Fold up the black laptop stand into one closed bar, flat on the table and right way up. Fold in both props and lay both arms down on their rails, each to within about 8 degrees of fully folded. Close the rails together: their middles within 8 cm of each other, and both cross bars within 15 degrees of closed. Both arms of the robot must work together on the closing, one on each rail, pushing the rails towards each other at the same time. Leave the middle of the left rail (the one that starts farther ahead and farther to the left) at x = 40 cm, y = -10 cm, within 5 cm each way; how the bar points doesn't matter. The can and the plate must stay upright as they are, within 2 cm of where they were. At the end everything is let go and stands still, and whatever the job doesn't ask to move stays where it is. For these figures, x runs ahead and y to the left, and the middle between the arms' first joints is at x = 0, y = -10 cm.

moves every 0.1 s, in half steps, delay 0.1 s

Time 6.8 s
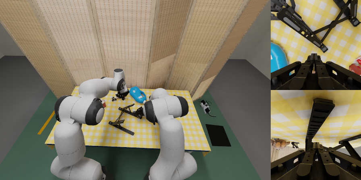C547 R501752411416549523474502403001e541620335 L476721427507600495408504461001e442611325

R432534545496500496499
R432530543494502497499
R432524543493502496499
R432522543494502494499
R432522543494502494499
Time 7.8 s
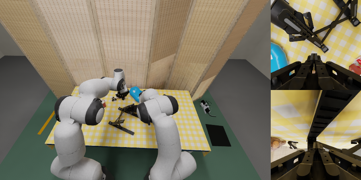C547 R482755420416549522475501403001e534626339 L476721427507600495408504461001e442611324

R548504421
R545492407
R537484403
R526478395
R517478392
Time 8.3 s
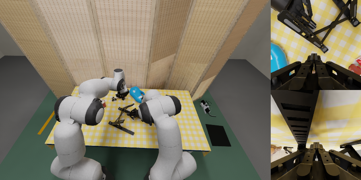C547 R488758407417551522474500403001e536623336 L476721427506600495408504461001e442611324

R509480389
R499482385
R492484384
R489484390
R479486392
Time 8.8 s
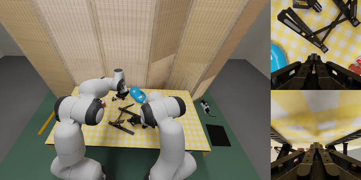C547 R489758390417551523473500404001e537617330 L476721427506600495408504461001e442611324

R471486395
R470488410
R456488433
R445490456
R436492483 L507508496500516500499
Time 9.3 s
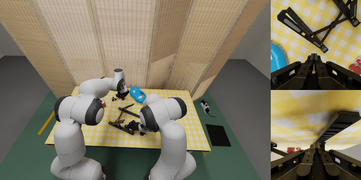C547 R483757375416550523473499404001e536613325 L476721427506600495408504461001e442611324

R431496503 L513514490501532499499
R430500519 L518520484500544497499
R429504531 L519524483500552497499
R427510536 L522526483501554496499
R427518536496502496499 L522528485503556497499
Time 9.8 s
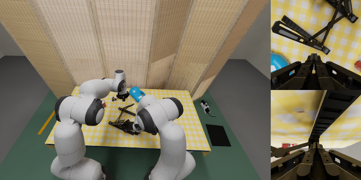C547 R470754376416548524474502403001e532613324 L478723424506600493402505481001e442611324

R447522524494502494499 L521530490504556496499
R468526513494502494499 L518530493504556496499
R507524484494500494499 L515530495506554494499
R539520462493502496499 L513530498504550496499
R551514452493502496499 L510528504506542497499
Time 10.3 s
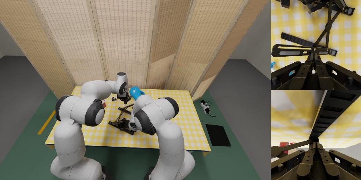C547 R463755379416549524474502404001e530615324 L482727419506599490401508515001e442611324

R567506439491500497499 L510528507506540497499
R573492432493500499499 L510528507506540497499
R573482429493498502499 L511528505506538497499
R576476420489496503499 L520534505506528497499
R575474416485496505499 L528540502507516498499
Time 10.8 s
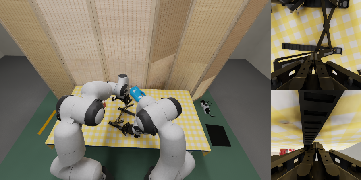C547 R473758369417552522472497404001e532613323 L484729416506599489408510537001e442612325

R576472412480496506499 L537546499506510500499
R555474431482496505499 L530540504506506500499
R555474431473500508499 L537550502506504500499
R556474429465504508499 L545562499
R545478441458514507499 L551578496
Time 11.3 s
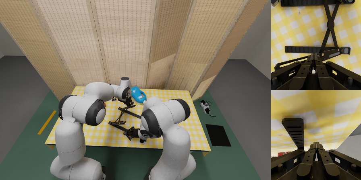C547 R484756357416552517473487405001e538609319 L489735414506599489410510542001e444613326

R537482455455522504499 L554590493
R523484470452526504499 L549594495
R516488477451526503499 L544594498
R514492483450526500499 L537586502
R514494486449526498499 L531578505
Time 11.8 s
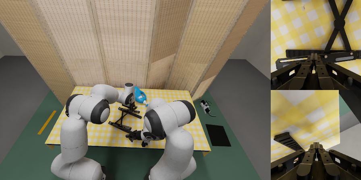C547 R488755352417553515460462417001e541607316 L497748410506599489410510543001e447618331

R510496487449526498499 L526564508
R505496486450526497499 L521552512
R498498490452528498499 L519542515
R491500495453532497499 L516536518
R479500505458536498499 L515532519
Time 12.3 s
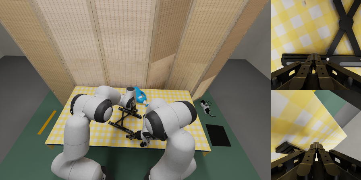C547 R489755351419557514447440439001e541606314 L499757408506599489410510543001e449622335

R468502513460540498499 L515530519
R457504519462542497499 L515526519
R451506522462542497499 L513520521
R447508524462540497499 L513520521
R447510524460540498499 L513520521
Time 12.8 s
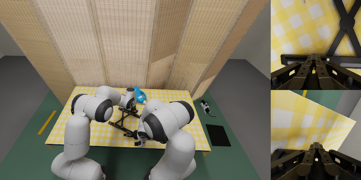C547 R483755355423560522436429469001e538605312 L499759408506599489410510543001e450622336

R450514524463540498499 L513520521
R455518521466538498499 L513520521
R464520518470530496499 L513520521
R471524513472530498499 L515520519
R475524512474528498499 L513520518
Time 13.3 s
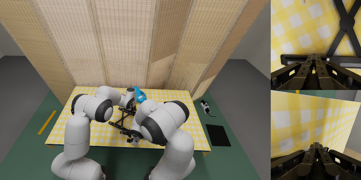C547 R475755359428564528433425498001e535606312 L500759408505599489410509543001e450623336

R479524510477528498499 L513520518
R482522505480522498499 L513520518
R483522503480524498499 L513520518
R482522505480528498499 L513520518
R482520505479530499499 L513520518
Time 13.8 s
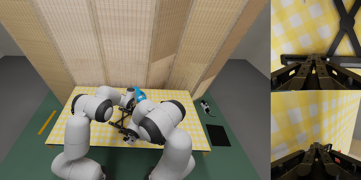C547 R472756361432566533436425516001e533607313 L500759408505599490410509543001e450623336

R484518502483520498499 L513520518
R487518499487512499499 L513520518
R493516499491506497499 L513520518
R497516497491504497499 L513520518
R497514497493502496499 L513520518
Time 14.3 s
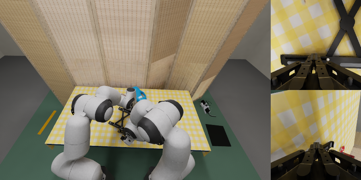C547 R470757362435567536438426526001e531608313 L500759408505599490410509543001e450623336

R497514497493502496499 L513520518
R497512497493502496499 L513520518
R496512496493502496499 L513520518
R496512496494502497499 L513520518
R496512496494502497499 L513520518
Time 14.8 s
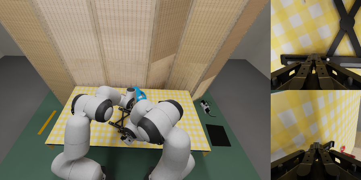C547 R470757362435567536438426527001e531608313 L500759408505599490410509543001e450623336

R496512496494502497499 L513520518
R496512496494500497499 L513520518
R496512496494500497499 L513520518
R494512494494500497499 L513520518
R494512494494500497499 L513520518
R494512494494500497499 L513520518
R496512496494500497499 L513520518
R494512494494500497499 L513520518
R496512496494500497499 L513520518
R498510496494500497499 L513520518
R498510496 L513520518
R498510496 L513520518
R497508497 L513520518
R497508497 L513520518
R497508497 L513520518
R497510497 L515492519
R494512497 L513464521
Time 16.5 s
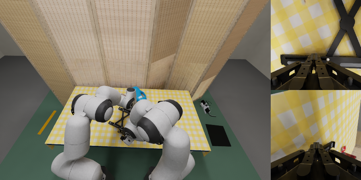C547 R470757362436568536438426528001e531608314 L500759408505599490410509543001e450623336

R494512497 L511460546
R493514499 L506460569
R494514500 L493478585
R494514500 L482500597
R494512500 L475528584
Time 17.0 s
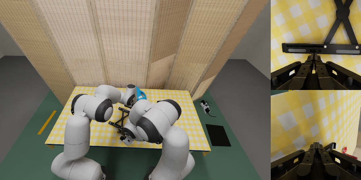C547 R469758362436568535438427528001e530609315 L501753417506600493410509542001e450623336

R493512502 L475546567
R496510502 L480548544494504500499
R496510502 L484542529494504500499
R497508500e484504496 L489526517
R499508501e484504496 L490514507
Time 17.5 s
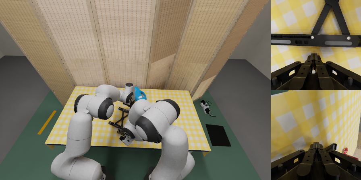C547 R468759361436568534438427528001e529610315 L496759425506599492409509541001e449630342

R502506504 L492506500
R503504508 L491500497
R509504517 L487500485
R515504522 L481500471
R518506525 L478498459
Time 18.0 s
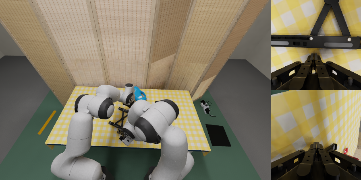C547 R468760362436569535438427529001e528610315 L496761424506599490409509541001e449630343

R519506526 L476494455
R520506528 L476488452
R522506529 L476486450
R522506529 L476486447
R523506533 L476486444
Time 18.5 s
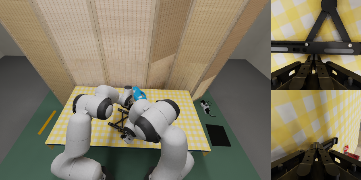C547 R470760365436569535437427529001e529610316 L493762417505599490409509541001e448627340

R526506536 L477488443
R526506536 L480488442
R526506536 L480488442
R526506533 L480488442
R525506532 L480490442
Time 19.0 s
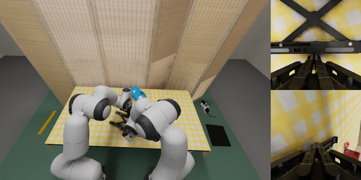C547 R473760370436569535437427529001e530610317 L489762409504599490409508542001e446622337

R525506532 L482490444
R525506532 L482488444
R525506532 L482488444
R525506532 L482488444
R525504532 L482488444
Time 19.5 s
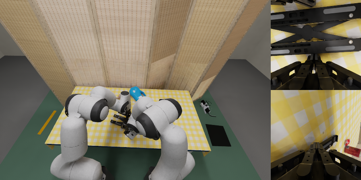C547 R476760374436569535437427529001e531611319 L486762400504599490410508542001e445618333

R520504528 L485488452
R519502524 L488488461
R519502512 L496488469
R521502507 L501490470
R531500496 L512492462
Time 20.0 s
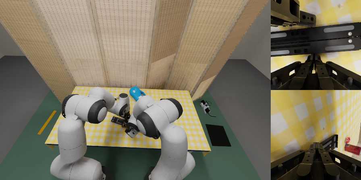C547 R478759376436569534437427529001e532611319 L485761395504600491410508542001e444616330

R539498488 L519494451
R548498479 L526494444
R553494473 L528494441
R556492470 L530494440
R559488470 L528492441
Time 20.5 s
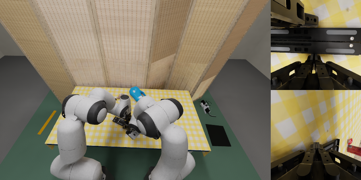C547 R481761372437570533437429530001e532610319 L489761391505599491411509544001e445615328

R552486478 L523492450
R546488483506500503499 L519492454
R538488495507500501499 L509494464
R533488501507500501499 L504494473
R520488488507500501499 L508492494
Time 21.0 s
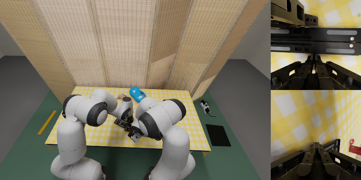C547 R485761367437570532437429531001e534609317 L493761386505599491411509544001e446614327

R509486473507500501499 L516492515
R508466460507500501499 L520470528
R503444448507500501499 L522450541
R511404445506498503540 L515414542499498499540
R526370444507498501540 L505384538497498500540
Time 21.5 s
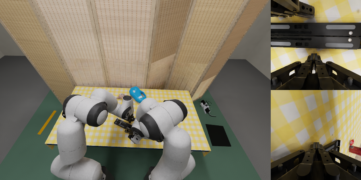C547 R485760364437570533437429531003e536607313 L494758389505599492410509544003e446613326

R540350450504500501540 L496366527497498500540
R547342451504498504540 L488358519499500499540
R546360455504498504540 L485378510497502497540
R540386458504498504540 L484402502497502497540
R529426464503498503540 L490440496496502499540
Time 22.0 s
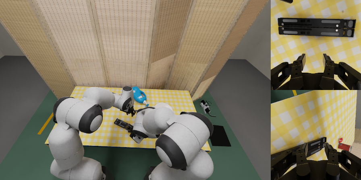C547 R490738359437570535437429530045e548598290 L493738395505600493409508542044e443607316

R519460468500498503536 L497468494496504499536
R515484473499498501527 L501486493494504497527
R512496479497498500518 L503494494494504497518
R511500480497496500509 L501494496494502497509
R508500483 L501494496
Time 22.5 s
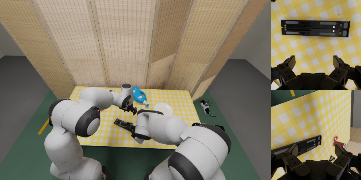C547 R492731357437568536438427529085e555597278 L492732395505600493409507542085e442605312

R508500483 L501494496
R508498486 L501494496
R508498486 L503494497
R508498486 L503494497
R508498486 L501494499
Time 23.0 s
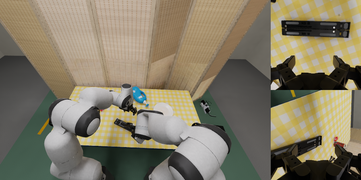C547 R492731357437569535438427529085e555597278 L492732395505600492409508542085e442605312

R508498486 L503494500
R507498487 L503494500
R504496490 L503494500
R501496493 L503494500
R500496497 L501494501
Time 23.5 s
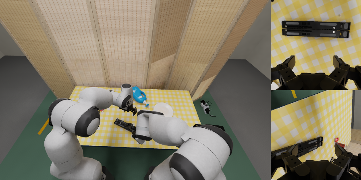C547 R493731355436569534437428529085e555597277 L492732394505599491409508542085e442605312

L501494501
L501496501
hold
hold
hold
hold
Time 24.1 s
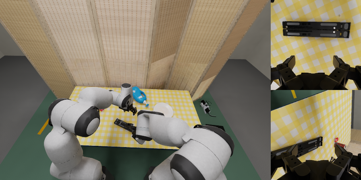C547 R493731355436569534437428529085e556597277 L492732394506599491410509542085e442605313

hold
hold
hold
hold
hold
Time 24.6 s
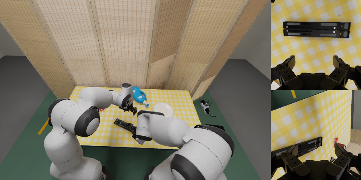C547 R493731355436569534438427529085e556597277 L492732394506599490410509542085e442605313

hold
hold
hold
hold
hold
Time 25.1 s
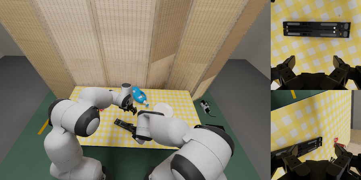C547 R493731355436569534438427529085e556597277 L492732394506599490410509542085e442605313

done
